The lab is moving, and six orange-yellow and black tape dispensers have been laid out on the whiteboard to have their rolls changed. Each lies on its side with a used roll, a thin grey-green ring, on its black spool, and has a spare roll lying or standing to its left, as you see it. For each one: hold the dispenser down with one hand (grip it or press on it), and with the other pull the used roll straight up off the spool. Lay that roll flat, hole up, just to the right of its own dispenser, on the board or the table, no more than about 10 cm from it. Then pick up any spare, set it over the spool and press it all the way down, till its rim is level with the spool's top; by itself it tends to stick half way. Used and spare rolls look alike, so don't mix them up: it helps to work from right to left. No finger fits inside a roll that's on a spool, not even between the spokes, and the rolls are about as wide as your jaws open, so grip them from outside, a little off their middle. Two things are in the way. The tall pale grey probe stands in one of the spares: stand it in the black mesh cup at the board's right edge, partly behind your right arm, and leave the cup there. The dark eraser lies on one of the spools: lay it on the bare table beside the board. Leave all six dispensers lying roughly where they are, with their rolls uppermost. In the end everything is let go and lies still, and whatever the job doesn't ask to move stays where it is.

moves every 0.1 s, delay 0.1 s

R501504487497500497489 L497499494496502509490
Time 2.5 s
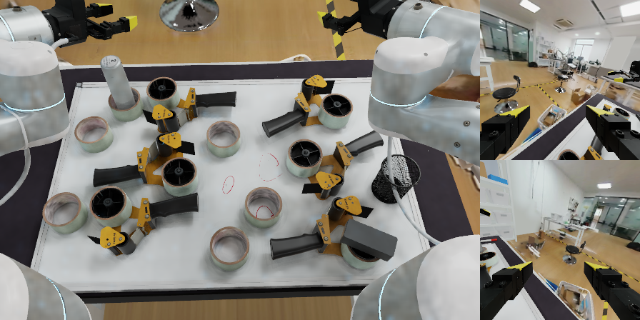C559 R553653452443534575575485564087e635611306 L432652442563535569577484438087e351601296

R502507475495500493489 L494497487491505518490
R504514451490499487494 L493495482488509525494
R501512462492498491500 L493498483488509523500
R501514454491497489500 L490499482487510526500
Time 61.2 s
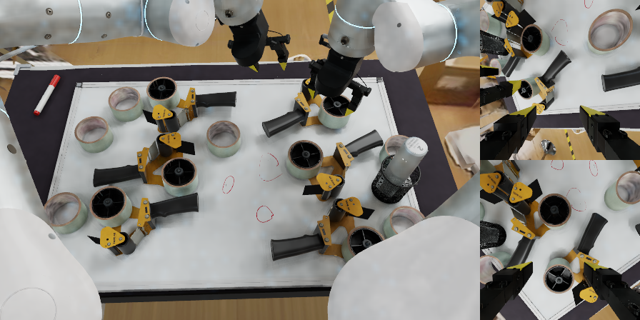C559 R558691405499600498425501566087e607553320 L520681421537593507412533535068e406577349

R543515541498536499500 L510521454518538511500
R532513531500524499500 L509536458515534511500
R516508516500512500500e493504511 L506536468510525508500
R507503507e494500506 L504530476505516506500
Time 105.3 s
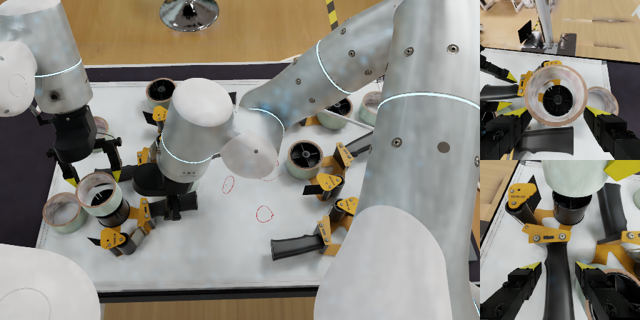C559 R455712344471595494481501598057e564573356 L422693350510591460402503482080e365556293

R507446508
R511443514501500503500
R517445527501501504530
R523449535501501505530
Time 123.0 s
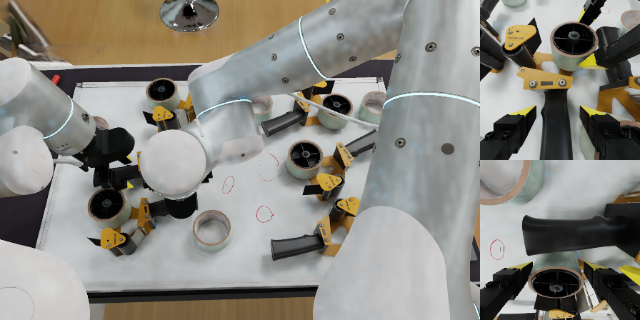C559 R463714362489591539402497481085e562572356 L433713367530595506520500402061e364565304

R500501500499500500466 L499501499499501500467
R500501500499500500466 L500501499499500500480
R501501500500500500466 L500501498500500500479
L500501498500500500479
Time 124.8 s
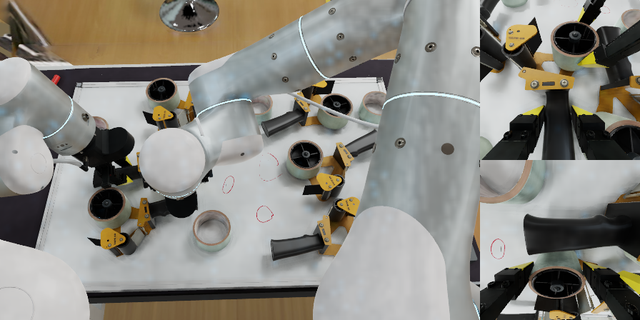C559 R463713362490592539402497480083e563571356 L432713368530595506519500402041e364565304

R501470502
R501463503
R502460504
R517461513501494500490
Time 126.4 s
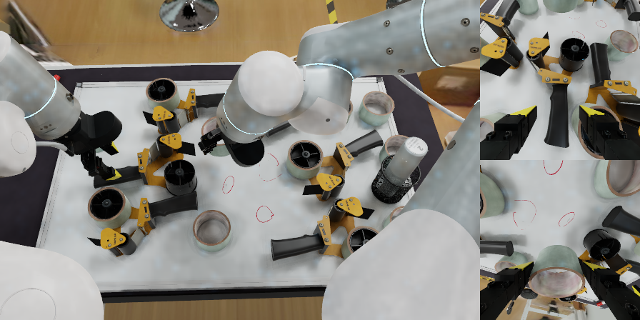C559 R490693378479591536414500448083e592556336 L428700367528596504527496404066e367553295

L455482541492465512521
L451498542492465514511
L451507544494465515500e553486552
L463512532496475512500
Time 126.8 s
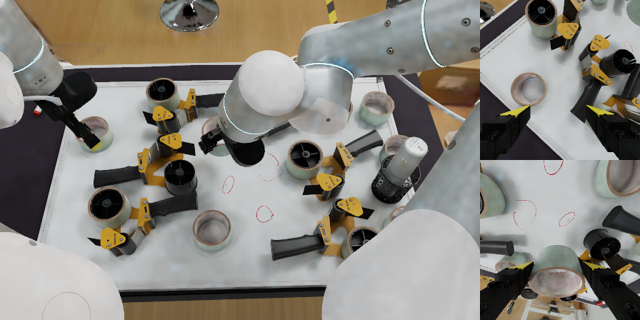C559 R490693378479591536414500448083e592556336 L408692384510600502575494435086e385539303

L474512521497485509500
L487508509498492504500
L495503503
hold
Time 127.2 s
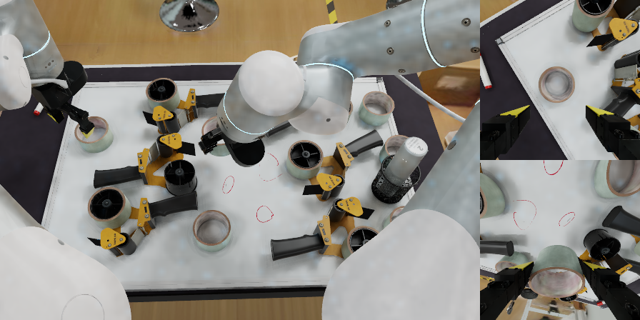C559 R490693378479591536414500448083e592556336 L400696391500600500587500451086e395538315

hold
hold
R500507500 L500506499
R500515499 L500512499
R500532499 L500523497
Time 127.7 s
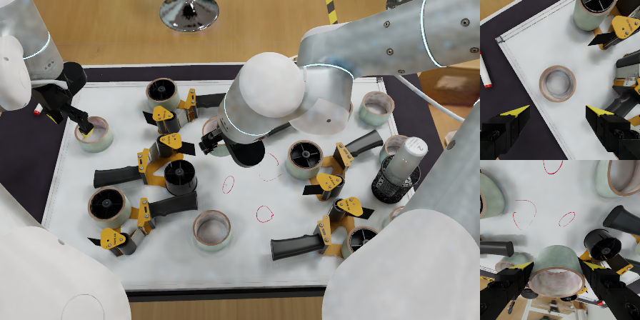C559 R490695378479591536414500449083e591557337 L399697391499600500588500452086e395539316

R499544499 L499530497
R500543499 L499531496
R500536500 L499527498
R500525501 L501520503
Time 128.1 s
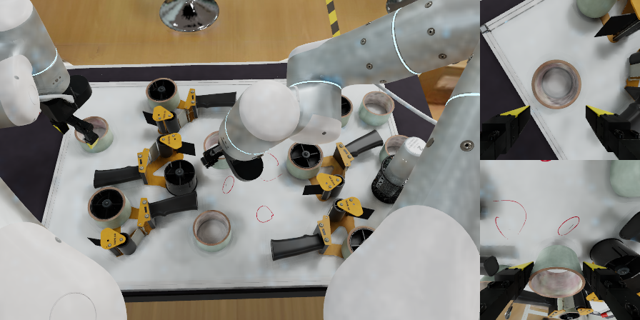C559 R490709378479591536414500449083e585564344 L399707390500600500588500452086e393546322

R500518500 L503515506
R500510500 L505511510
R500506500 L506509510
R499502501500500500514 L505506509
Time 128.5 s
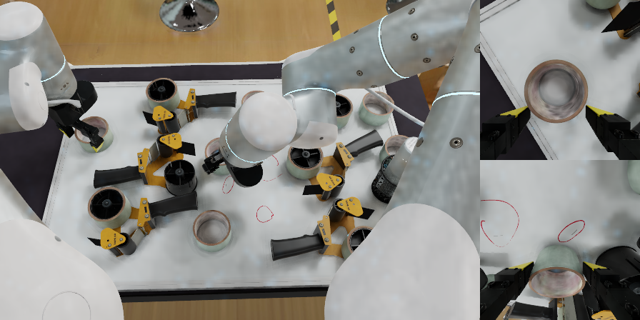C559 R490715378479591536414500449083e582567348 L400713392499600499588500452086e393550327

R499501500500500500505 L504504507
R500499497 L502502504501500500462
R502498495 L502501502501500500462
R504491491 L501501500500500500464
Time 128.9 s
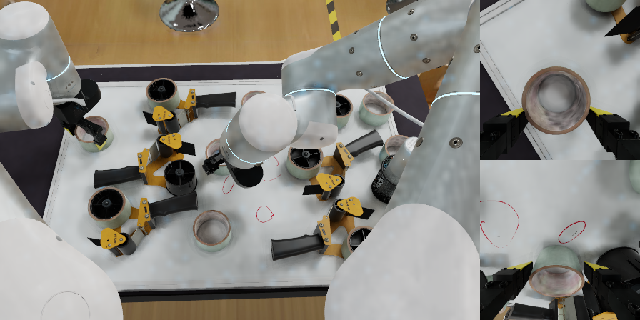C559 R490715377479591536414500449086e582567347 L401714395499600500588501452085e394552329

R506485490 L501501499500501499465
R504470491 L502492499500501499465
R502458494 L501484499
R505445500497504505500 L501463502
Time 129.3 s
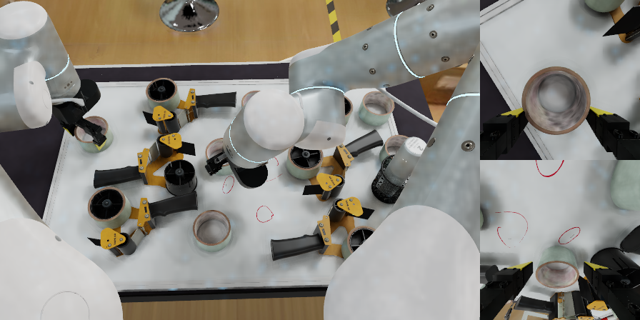C559 R492710374480591535414501448086e586563344 L401714394500600499588500452085e394552328

R511440503493507508500 L502447502
R528447511486515511500 L503448505
R538455513480522515500 L504457505
R551478516473529518500 L505478502
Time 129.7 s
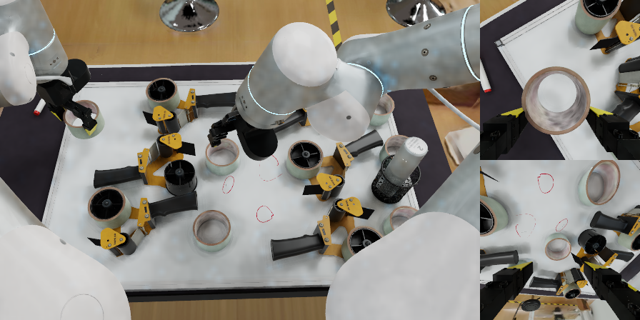C559 R497685376471593524410482462086e603556326 L400696394500600499588500452085e396540318

R555495517468532519500 L503491503
R547507516473526514500 L503499500
R535508516482518508500 L502499499e491503495
R517505508491508503500 L502499499e491503495
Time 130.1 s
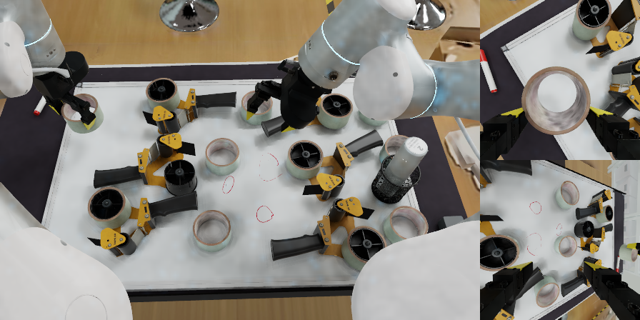C559 R513681381456590502411456506086e624568310 L401692395500600500588500452085e397537315

R507502505498503501500 L500498503
R501500501 L499499502
R501500501
hold
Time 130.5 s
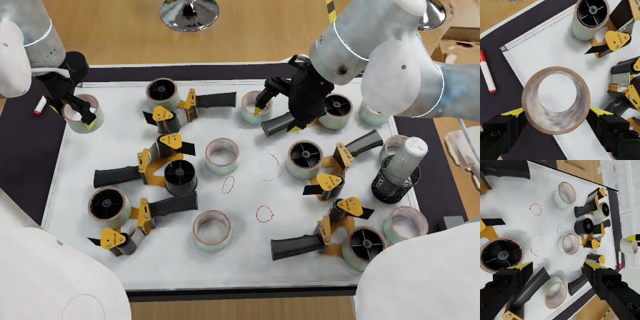C559 R517682383453588499413454516086e626571308 L401692395500600500587500451085e395537314

hold
hold
hold
hold
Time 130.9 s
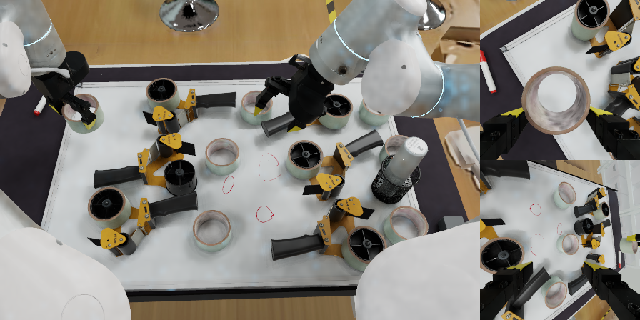C559 R517682383453588499413454516086e626571308 L401692395500600500587500451085e395537314

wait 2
L510497495500497501490
L520495490500494501490
L540491479499490500490
L554489470499485500490e522481490
L564491465499485500490e523482491
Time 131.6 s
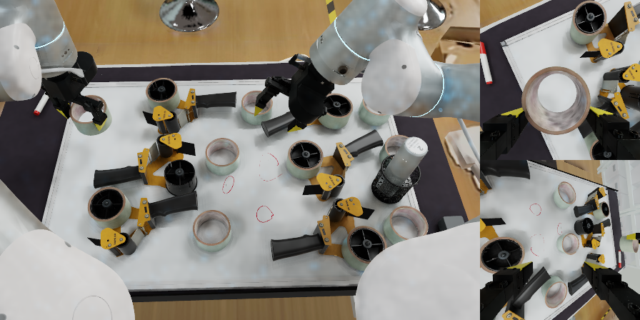C559 R517682384453588499413454516086e626571308 L410689390498600500594502466085e401533313

L568494465499486500490
L568498464499486500490
L568502462499485500490e529490503
L567508460498485500490e525496508
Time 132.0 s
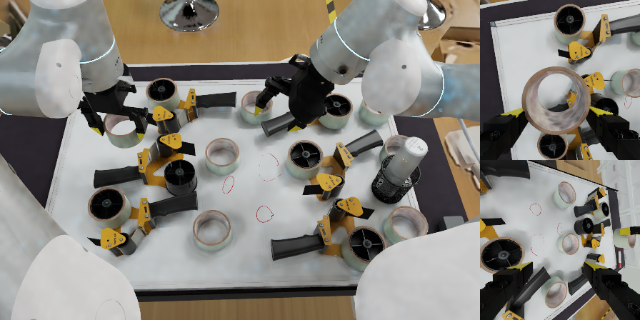C559 R517682384453588499413454516086e626571308 L435687378497600500600503492085e413527312

L566510464499486500490
L558516467499488501490
L552519470499491500490e504515524
L533517483499496499490e497516521
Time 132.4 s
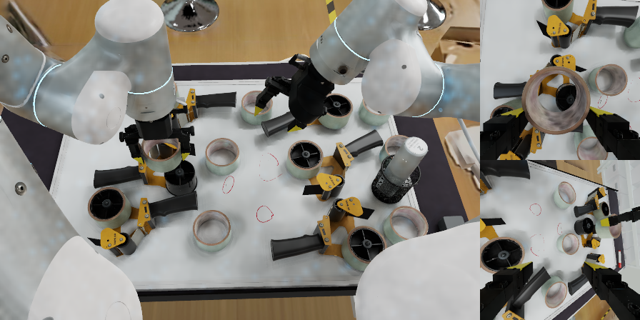C559 R517682384453588499413454516086e626571308 L458691365496600499599504517085e420527317

L518514493
L505508499
L501504498e497504503
Le496502501
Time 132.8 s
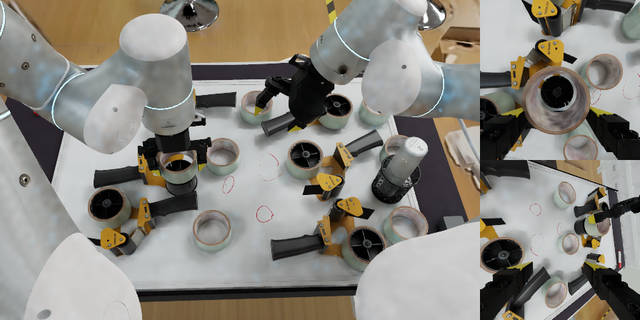C559 R517682384453588499413454516086e626571308 L464695361497600498598503518085e420531322

hold
hold
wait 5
L500506499
L500512498
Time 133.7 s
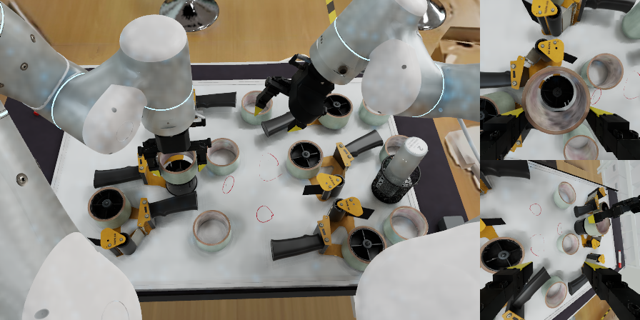C559 R517682384453588499413454516086e626571308 L464696361497600498598503518085e419532323

L499512498
L498509499e482512507
L499507501e475513504
L501505505
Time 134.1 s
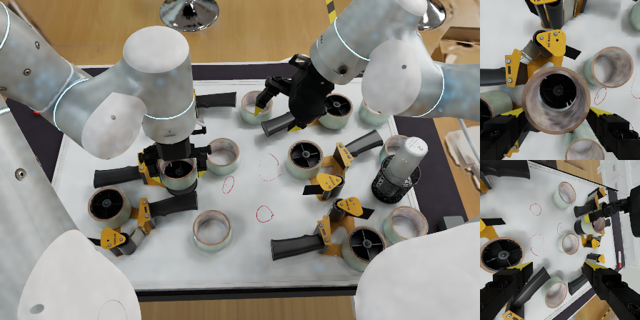C559 R517682384453588499413454516086e626571308 L464700360496600497598504518085e417535326

L499506503
L499507501e484511504
L500510500e479516506
L501512502
